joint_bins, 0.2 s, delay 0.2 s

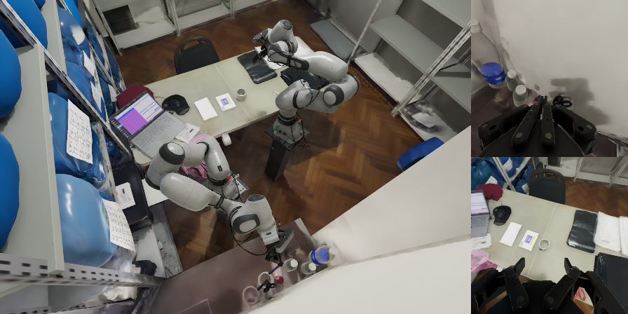R joints -1 -65 -10 -163 -6 126 -7, 344 -373 389, 47 1 -88, 2 -100 -1, 89. L joints -110 -47 -82 -143 -113 143 53, -577 436 262, -71 21 -67, -7 93 36, 6. Camera -511 654 1440, 35 -34 -87, -69 -72 0

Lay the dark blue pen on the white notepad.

128 128 128 128 128 128 128 255 127 139 162 110 146 99 115 1
